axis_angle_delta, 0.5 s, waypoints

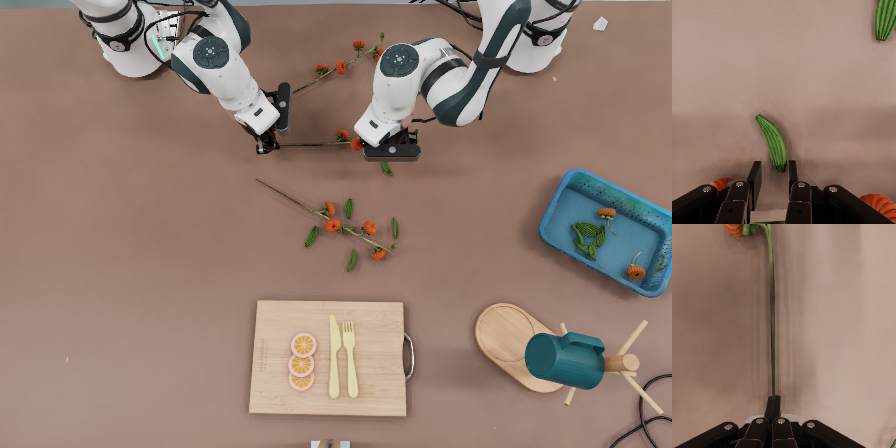R 275 -143 17, 1 20 -98, 100 -2 0, 1. L 307 139 23, 1 0 -100, -1 -100 0, 27. Camera 862 41 1059, -34 -2 -94, 0 100 -2

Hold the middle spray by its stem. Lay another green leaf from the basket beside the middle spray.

right position: 0.0 0.0 0.0; rotation: 0.23 0.96 -0.15 0.4; gripper: 0.0
left position: 1.6 4.2 10.8; rotation: -0.76 0.57 0.31 0.4; gripper: 2.7
